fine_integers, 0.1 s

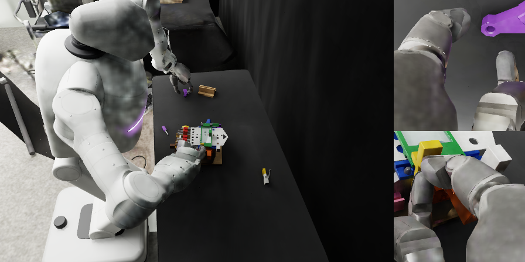R 372 -61 128, 47 88 -8, 44 -16 88, 0, tips -37 -91 189, -38 -94 189, -24 -78 97, -5 -82 91, 16 -87 80. L 334 434 35, 2 -7 -100, 100 6 1, 36, tips -47 72 198, -46 117 197, -25 77 99, -5 79 94, 14 83 85. Camera 259 -829 1058, 8 68 -73, 99 -12 0
37169,-6105,12841,10762,20295,21291,0,-3689,-9107,18917,-3768,-9397,18923,-2428,-7781,9656,-454,-8172,9143,1620,-8733,8046,33360,43380,3494,21126,22436,-586,3633,-4740,7202,19770,-4557,11660,19748,-2534,7680,9935,-526,7921,9403,1366,8280,8456

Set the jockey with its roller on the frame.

37180,-6108,12820,10782,20296,21266,0,-3691,-9097,18923,-3764,-9384,18916,-2429,-7781,9656,-454,-8172,9143,1616,-8739,8042,33464,43427,3205,21053,22559,-288,3900,-4734,7222,19766,-4541,11612,19735,-2534,7680,9935,-526,7922,9403,1366,8280,8456
